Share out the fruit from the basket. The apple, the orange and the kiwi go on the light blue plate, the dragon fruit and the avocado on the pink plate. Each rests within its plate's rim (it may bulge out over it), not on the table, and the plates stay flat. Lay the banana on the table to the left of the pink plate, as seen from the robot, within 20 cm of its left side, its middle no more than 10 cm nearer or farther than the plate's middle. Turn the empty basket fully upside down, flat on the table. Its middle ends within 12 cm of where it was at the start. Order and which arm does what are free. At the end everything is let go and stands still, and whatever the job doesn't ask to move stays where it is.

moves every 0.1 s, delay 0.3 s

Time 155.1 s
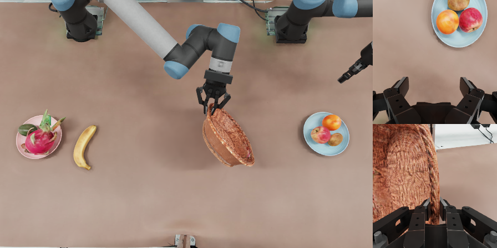C573 R515718325481561423402494519011 L651721366484598487424480439080

R492478485487476538490
R492483485487477539490
R492488486486479540490
R493493486486480540490
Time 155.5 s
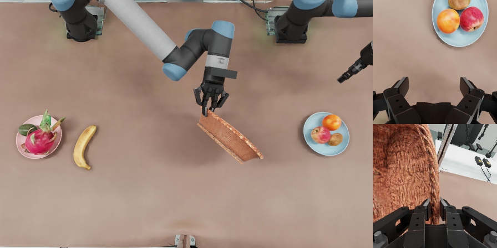C573 R513709321485547413406466498011 L651722366484598488424480439080

R493499487486482541490
R493504487486483541490
R494508488486484542490
R495512489486485542490
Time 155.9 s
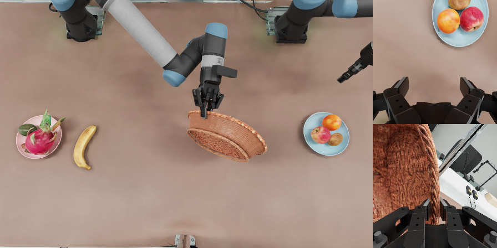C573 R512705318489532406423437487011 L651722366484598488424480439080

R496517489485486542490
R496522490484488541490
R497526492485490539490
R498530494486491536490
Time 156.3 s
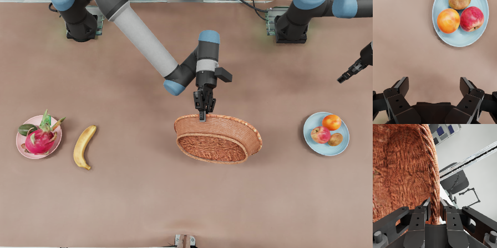C573 R510705315494518402451414487011 L651722366484598488424480439080

R499533496490493529490
R500535497493495523490
R501533498496497515490
R501530499498498509490
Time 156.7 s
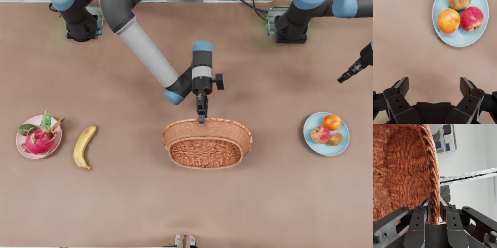C573 R509710313500504400483402496011 L651722366484598488424480439080

R501523499499499505490
R501516500
R501511500
R501508500
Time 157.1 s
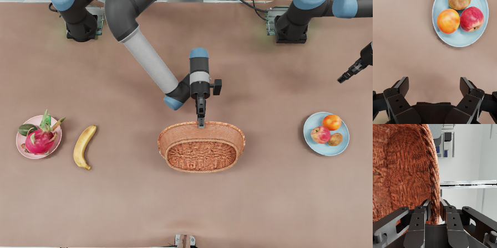C573 R509717312503500400499400500011 L651722366484598488424480439080

R502506500
R502505499
R502505499
R501503500
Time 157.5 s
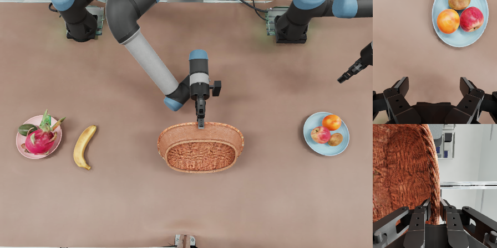C573 R509719312503500400500400500011 L651722366484598488424480439080

R501502500
hold
hold
hold
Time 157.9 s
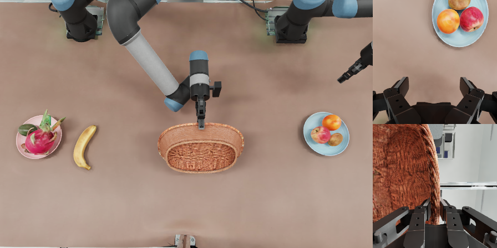C573 R509720312503500400500400500011 L651722366484598488424480439080

hold
R500501513500500500540
R499503526500500500540
R499508532503500500540
R498511535506500500540
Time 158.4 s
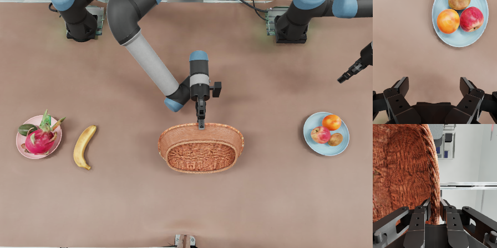C573 R509721312503500400500400500011 L651722366484598488424480439080

R498515531512500500540
R498518528517500500540
R498523523521500501535
R498527519525501501534
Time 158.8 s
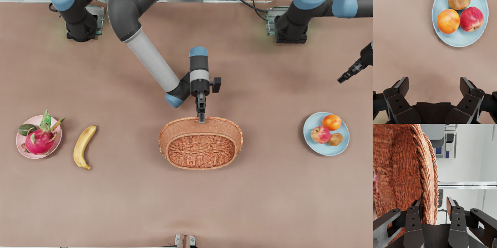C573 R509723319503502400500400498044 L651722366484598488424480439080

R498533518527501501522
R498538517528501501508
R498542518526501501500
R498545518525500500500
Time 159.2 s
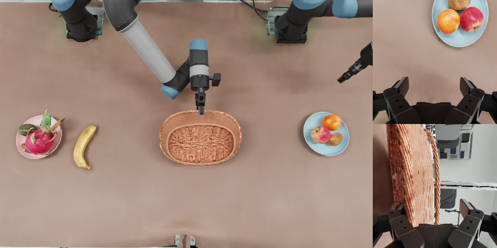C573 R509729324504519402501402481081 L651722366484598488424480439080

R497545518521500500500
R497545516518500500500
R497541514513501500500
R497538512510501500500
